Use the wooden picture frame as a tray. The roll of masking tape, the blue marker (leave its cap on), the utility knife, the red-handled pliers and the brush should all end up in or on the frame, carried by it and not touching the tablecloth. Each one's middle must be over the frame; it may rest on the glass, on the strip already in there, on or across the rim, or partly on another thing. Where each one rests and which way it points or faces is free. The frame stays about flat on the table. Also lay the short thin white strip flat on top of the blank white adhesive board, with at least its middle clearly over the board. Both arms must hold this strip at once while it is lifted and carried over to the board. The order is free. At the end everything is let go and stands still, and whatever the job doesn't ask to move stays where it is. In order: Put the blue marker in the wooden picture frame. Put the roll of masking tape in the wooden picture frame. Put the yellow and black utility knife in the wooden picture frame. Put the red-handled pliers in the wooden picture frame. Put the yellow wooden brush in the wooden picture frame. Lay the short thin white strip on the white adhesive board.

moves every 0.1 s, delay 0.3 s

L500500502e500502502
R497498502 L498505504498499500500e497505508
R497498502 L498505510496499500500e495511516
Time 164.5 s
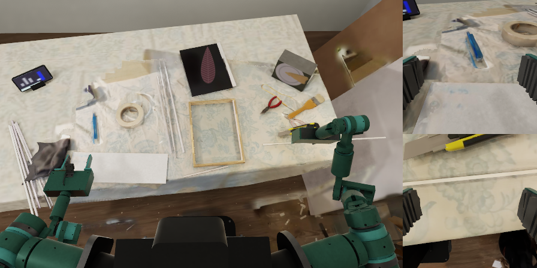C567 R608767359500598522600500496080e626744300 L376762343500536593600500501080e377742203

L498504515495499500500e494516525
L499503519494498499500e493519532
L499502521493498498500e492520539
L499499521493498499500e492519544
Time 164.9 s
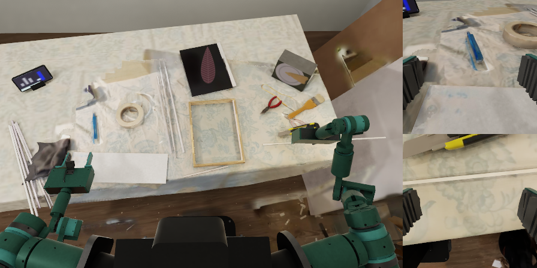C567 R608767359500598522600500496080e626744300 L376762347499539592600498502080e376746209

L500498520492498499500e493518547
L500497518492498500500e493515550
L499495516492499500500e492512550
L498493513492499501500e493509549
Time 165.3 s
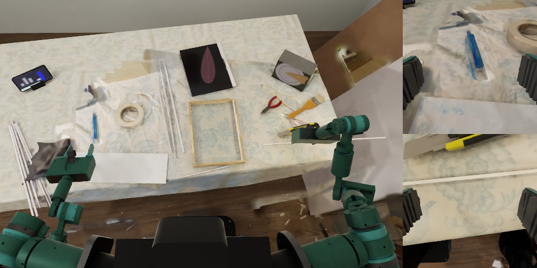C567 R608767359500598522600500496080e626744300 L377761355497548587600495506080e373753226

L498492510492499501500e494506547
L497493507493499502500e494503541
L496494505494499502500e495501533
L496496502495500502500e496500524
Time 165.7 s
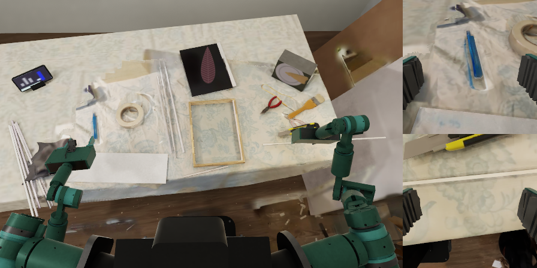C567 R608767359500598522600500496080e626744300 L377758361496558582600496508080e371757244

L496498501497500501500e497499513
L497501500e498500504
L497503499
L497504498
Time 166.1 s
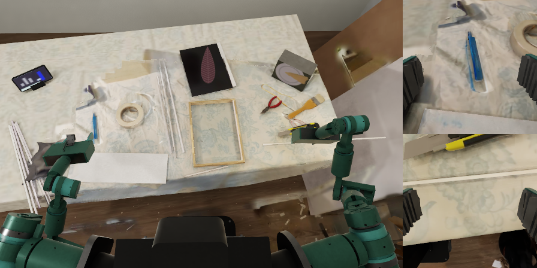C567 R608767359500598522600500496080e626744300 L377755363495562578600497508080e370758256

L497503498
L497503499
L498502500
hold
hold
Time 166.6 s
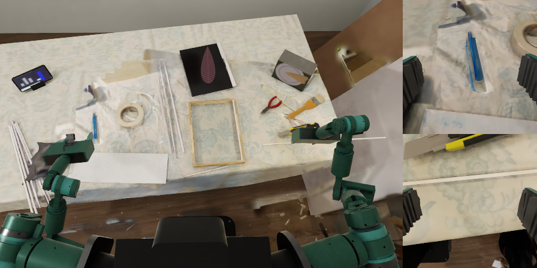C567 R608767359500598522600500496080e626744300 L377755363495562578600497508080e370758257

L500505503498500500500e501500504
L501514513495499501500e504500519
L501524525490498501500e507498536
L501530532486497500500e509495551
L500529536484496499500e510490559
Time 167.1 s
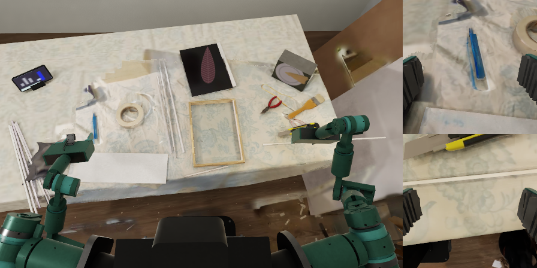C567 R608767359500598522600500496080e626744300 L376759365494566575600499509080e370757262

L500524535483496498500e511485563
L500516531483496497500e511480561
L501508525484496497500e509478554
L502503518488497497500e507480542
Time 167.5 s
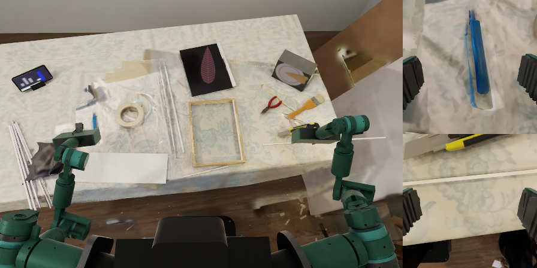C567 R608767359500598522600500496080e626744300 L377772378492581557599500514080e374754281

L502499511493498498500e504487524
L501499504497499499500e501494510
hold
hold
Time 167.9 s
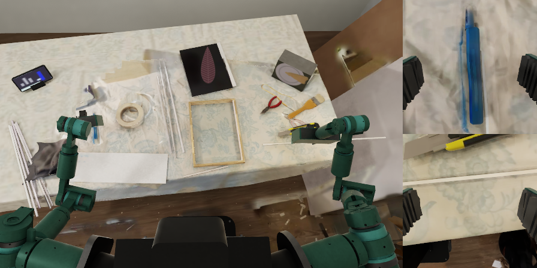C567 R608767359500598522600500496080e626744300 L377774386493591542598500518080e377747298

hold
hold
L501503499500500500460
L502507498500499500460
L502507498500499500467
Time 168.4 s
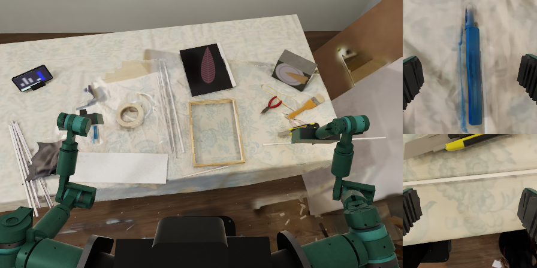C567 R608767359500598522600500496080e626744300 L377774386493591541598499518080e377746300

L502507498500499500478
L502506498500499500489
L502506498
L500505499
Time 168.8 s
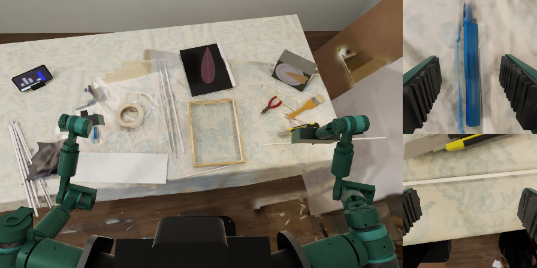C567 R608767359500598522600500496080e626744300 L378776386493591541598499520043e377747299

L500505500
L500504500
L500504500
L500505500
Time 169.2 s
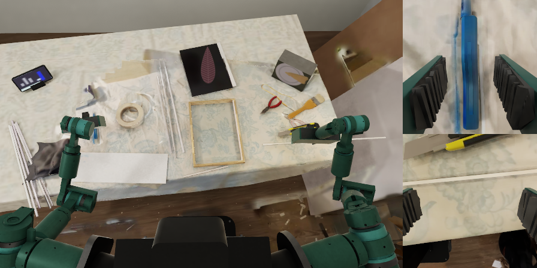C567 R608767359500598522600500496080e626744300 L378779385492591541598499520039e378748297

L500505500
L500504500
L500504500
L500504500
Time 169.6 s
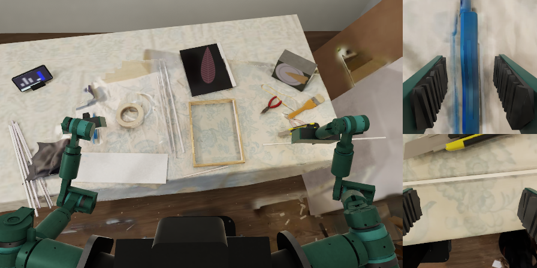C567 R608767359500598522600500496080e626744300 L378780385492591541598499520038e378748297

L500505500
L500505500
L500503500
hold
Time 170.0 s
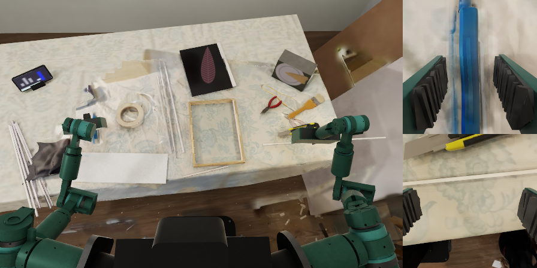C567 R608767359500598522600500496080e626744300 L378782386492591541598499520038e378749296

hold
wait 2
L500500500500500500468
L500500500500500500468
L500500500500500500476
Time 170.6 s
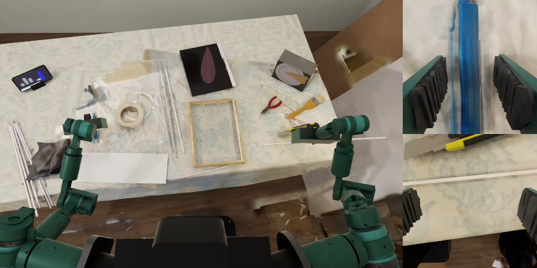C567 R608767359500598522600500496080e626744300 L378783385492591541598499520038e378749295

L500500500500500500488
L500500500500500500490
L500500500500500500490
L500500500500500500490
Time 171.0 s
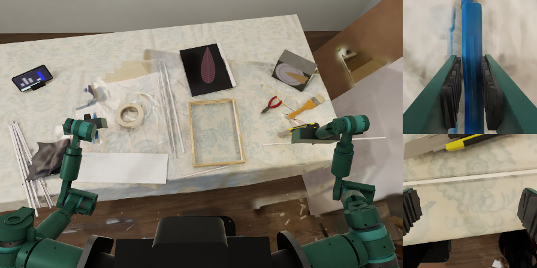C567 R608767359500598522600500496080e626744300 L378783386492591541598499520016e378749295

L500494500
L500488500
L500486500
L500486500
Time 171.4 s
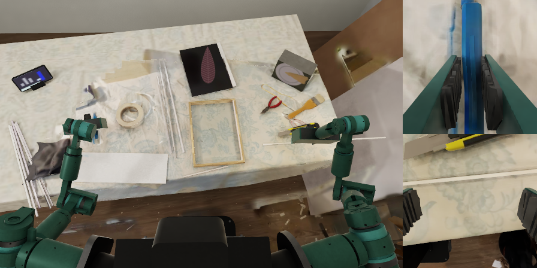C567 R608767359500598522600500496080e626744300 L378783385492591540598499520016e378749296

L500486500
L500486500
L500485500
L500487500
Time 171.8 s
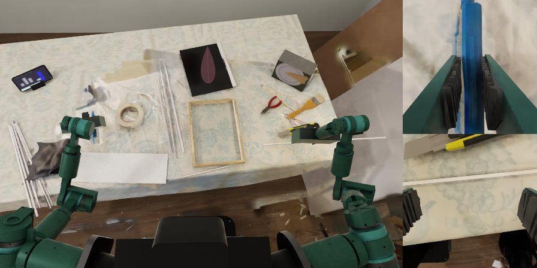C567 R608767359500598522600500496080e626744300 L378777385492591540598499521016e378748298

L500493501
hold
hold
hold
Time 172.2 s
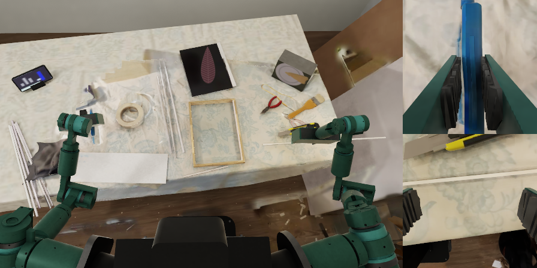C567 R608767359500598522600500496080e626744300 L378772385492591541598499521016e378746301

hold
L507500501500501500490e502500501
L529502506500504499490e508498504
L557502511500508497490e517495509
L583502512500511496490e526491514
L604501509499513496490e533488517
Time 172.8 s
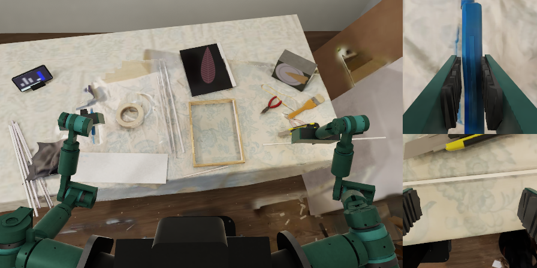C567 R608767359500598522600500496080e626744300 L383772386493591540598499518016e381745302

L616500502499515496490e538484519
L622498493499516497490e542481518
L621498484499515498490e545477517
L613497477499513500490e545474514
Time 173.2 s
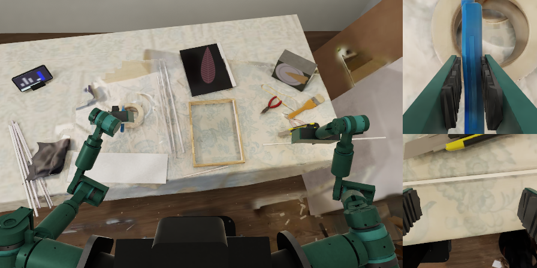C567 R608767359500598522600500496080e626744300 L424773389506592539600493500016e393740308

L601497472500511502490e545473512
L587497470502509502490e542473508
L571498472502507503490e538475504
L556499477502505504490e534476502
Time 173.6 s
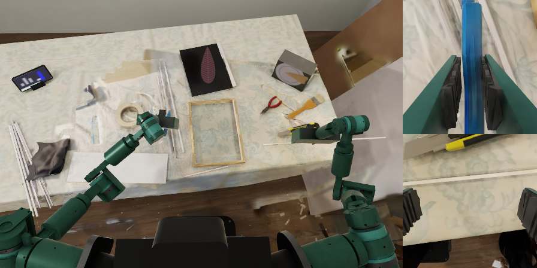C567 R608767359500598522600500496080e626744300 L472773380513592536598493481016e410731314

L542498482503503503490e528480500
L528498488503502502490e519486499
L516499494e511492499
L506499498e504497500
